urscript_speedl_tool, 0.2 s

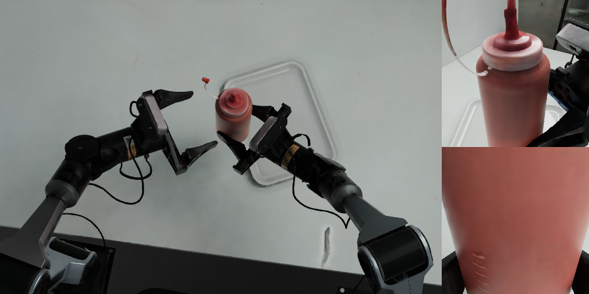R 32 1253 399, -77 27 58, 61 0 79, 70. L -40 1165 373, 87 28 40, 42 0 -91, 100. Camera 1434, 0 96 27, 100 0 0

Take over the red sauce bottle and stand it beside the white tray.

speedl(in_tool([-0.003, -0.003, 0.001, 0.00, -0.01, 0.01]), a=5) # right
rq_move(114) # right
speedl(in_tool([0.000, 0.000, 0.000, 0.00, 0.00, 0.00]), a=5) # left
rq_move(0) # left
